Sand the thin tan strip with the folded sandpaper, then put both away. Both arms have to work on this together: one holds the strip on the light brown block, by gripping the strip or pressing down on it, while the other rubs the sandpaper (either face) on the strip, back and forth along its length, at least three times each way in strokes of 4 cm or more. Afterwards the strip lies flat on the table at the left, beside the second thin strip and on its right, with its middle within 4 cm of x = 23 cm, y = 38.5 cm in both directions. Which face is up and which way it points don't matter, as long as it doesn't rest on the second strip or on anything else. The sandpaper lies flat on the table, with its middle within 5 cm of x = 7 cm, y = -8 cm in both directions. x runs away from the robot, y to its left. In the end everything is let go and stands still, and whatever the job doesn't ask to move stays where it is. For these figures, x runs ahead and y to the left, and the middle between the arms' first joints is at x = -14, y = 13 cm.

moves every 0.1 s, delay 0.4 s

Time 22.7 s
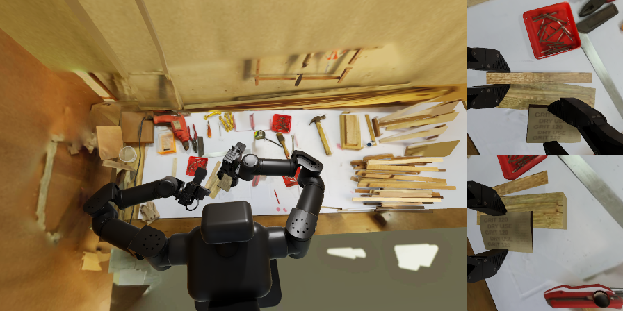C573 R491796302484595474587501452059e580732297 L456798293508598519591500458021e368722257

R534500487500493500490 L475499505501491500490
R535501486500493500490 L476499504500492500490
R536501485500493499490 L475499504500492500490
R534500486500494499490 L475500506500492500490
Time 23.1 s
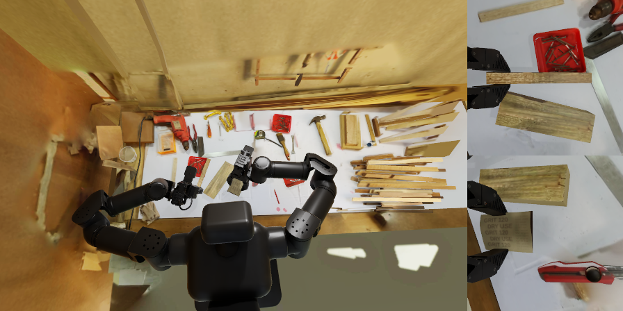C573 R504796296488595472592501461059e592728292 L445798295506598520595500470021e364717248

R534500486500494500490 L474501507501492500490
R535501486500493500490 L474501506501491500490
R535501487500493499490 L474502505500491501490
R533507488500492499490 L477509505500493500490
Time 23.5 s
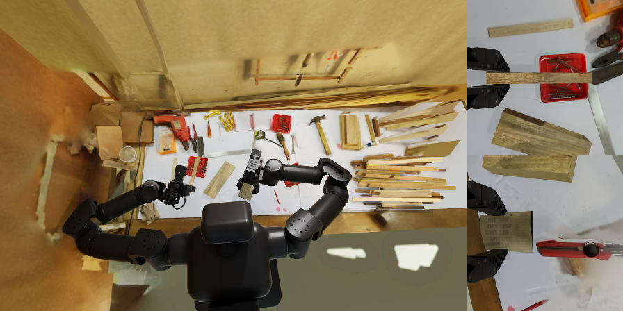C573 R517797290491595471596500471059e603723285 L435798296504598520598500481021e361713240

R532514488501491499490 L480515504500494500490
R528515489500493499490 L483516502499495500490
R518520493499494499490 L492518500
R511528497500493499490 L495522500
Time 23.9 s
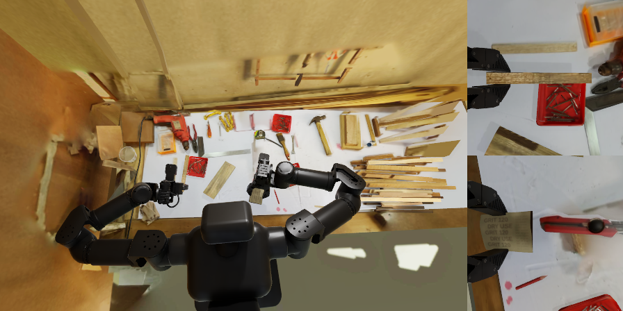C573 R530798284494595470598501482059e611719277 L426799299501598522600500492021e360710234

R506523498500494500490 L499518498
R503514498500497500490 L500511499
R502509501 L501507500
R501507500 L501507500
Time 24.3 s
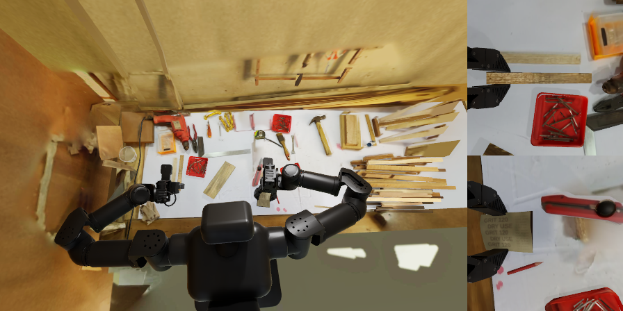C573 R538807281498595469600500493059e614718273 L421807300500598522600501496021e359710233

R500505501 L500506500
R500503501e498497505 L500504500
R500502501500499500522e499496505 L501502500500500500514
R501500503500499499522 L501501500500500500511
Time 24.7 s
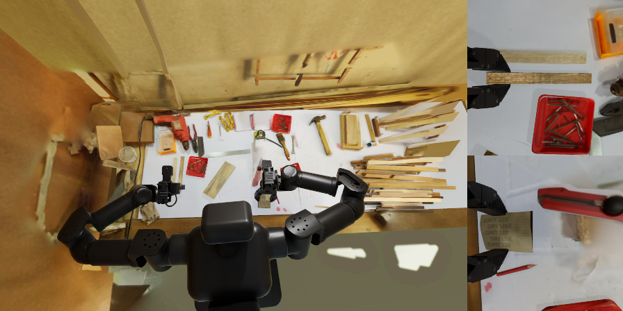C573 R539811280498595469600500495059e613719273 L421810299500598521600501496021e360712234

R500499503500500500518 L501500500500500500508
R500499502501500500507
R501499502
hold
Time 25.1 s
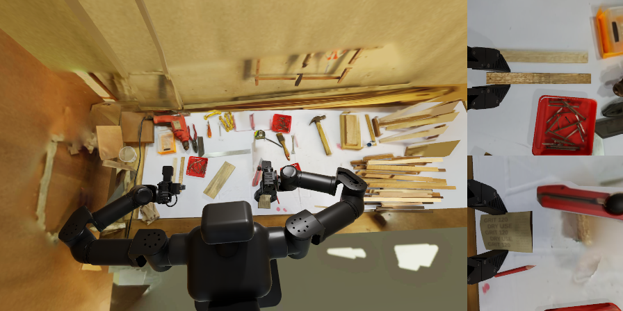C573 R539812280499595469600500496073e613719274 L421811299500598521600501496028e360712234

hold
hold
R500489501 L500489500
R500478501 L500478500
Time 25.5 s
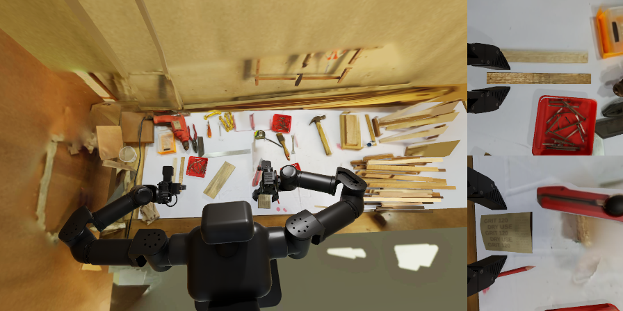C573 R539812280499595469600500496080e613718274 L421811299500598521600501497030e360712234

R499464501 L499463502
R499457501 L500455503
R499472502 L500470504
R499491503 L499489504
hold
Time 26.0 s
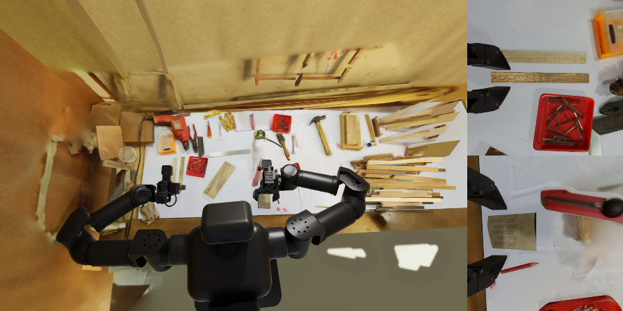C573 R540804280499595468600499496080e614716274 L421804298500598520600500497030e359710233

hold
hold
hold
hold
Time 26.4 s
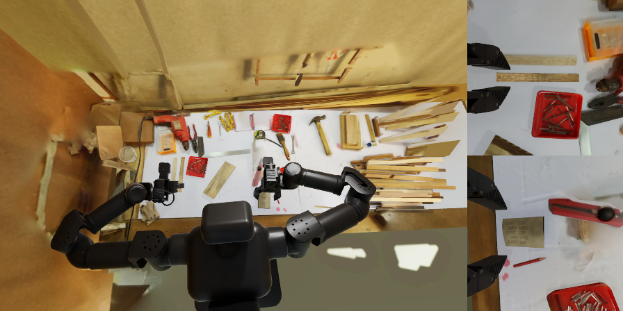C573 R539797281499595470600500496080e615713273 L421797299500598521600500497030e359708231

hold
hold
hold
hold
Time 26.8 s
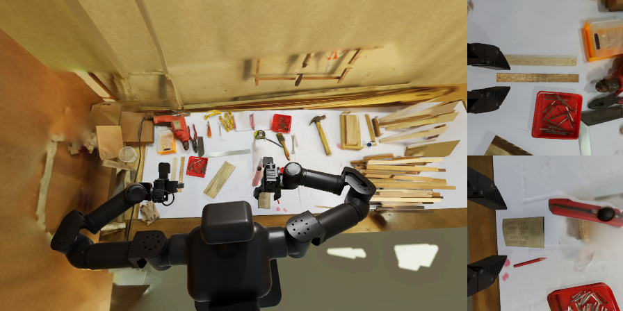C573 R539797281499595469600500496080e615713273 L421797299500598521600501497030e359707231

hold
hold
hold
hold
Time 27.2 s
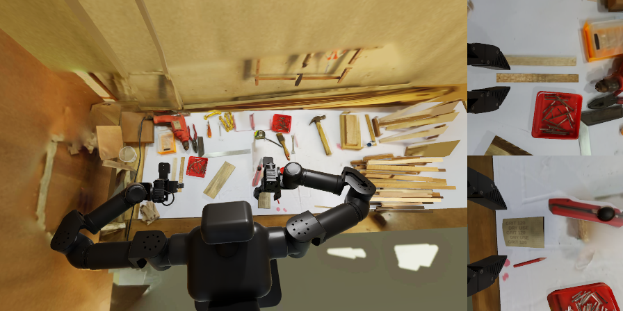C573 R539797281499595469600500496080e615713273 L421796299500598521600501497030e359707231

done
